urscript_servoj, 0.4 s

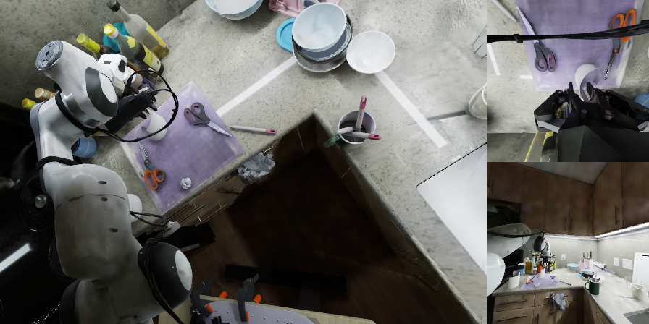R joints 18 58 11 -49 -10 106 -8, 722 315 109, -1 0 -100, -59 81 1, 38. Camera 450 -201 852, 14 26 -96, 3 -97 -26
servoj([0.3121, 1.0064, 0.1993, -0.8514, -0.1666, 1.8531, -0.1423])
rq_move(144)

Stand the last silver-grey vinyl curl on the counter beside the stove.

servoj([0.3128, 0.9910, 0.1919, -0.9230, -0.1709, 1.9203, -0.0979])
